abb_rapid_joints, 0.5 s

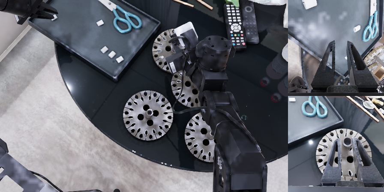R joints 36 167 -138 -10 14 -23, 523 135 121, 52 75 -41, 85 -49 17, 17. L joints 33 137 -66 -7 -40 -35, 408 492 83, 54 -31 -78, 67 -40 62, 17. Camera 142 -25 777, 29 21 -93, 58 -82 0
T_ROB_R: MoveAbsJ [36.1,166.9,-138.1,-9.6,14.0,-23.1], vmax, fine, tool0;
T_ROB_R: g_MoveTo 17.1;
T_ROB_L: MoveAbsJ [32.8,137.3,-65.9,-7.2,-39.6,-35.4], vmax, fine, tool0;
T_ROB_L: g_MoveTo 16.7;

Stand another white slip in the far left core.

T_ROB_R: g_MoveTo 6.0;
T_ROB_L: MoveAbsJ [36.9,138.5,-68.7,-5.5,-36.6,-54.0], vmax, fine, tool0;
T_ROB_L: g_MoveTo 17.9;
